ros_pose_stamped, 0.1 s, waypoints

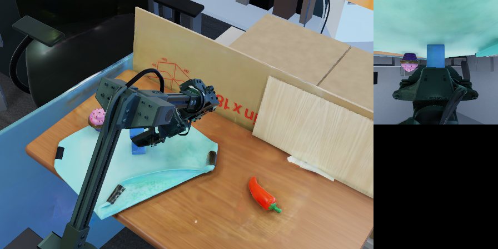R 286 130 50, -62 62 -49, -71 -71 0, 33. Camera -153 -349 732, 54 44 -71, 63 -78 0
pose: {position: {x: 0.2864, y: 0.1302, z: 0.0504}, orientation: {x: -0.796, y: 0.332, z: 0.468, w: 0.192}}
gripper: {position: 0.0327}

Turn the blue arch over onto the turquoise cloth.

pose: {position: {x: 0.2864, y: 0.1304, z: 0.0506}, orientation: {x: -0.796, y: 0.336, z: 0.465, w: 0.193}}
gripper: {position: 0.0428}
